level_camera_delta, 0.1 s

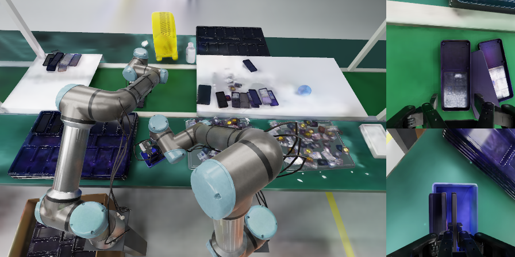R -151 969 528, -11 98 16, -57 -19 80, 8. L -311 1020 959, -17 98 -4, -98 -17 -1, 67. Camera 1039, 2 82 57, 100 -3 0

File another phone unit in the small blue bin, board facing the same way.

R503507497500500500492 L500503499499500500468
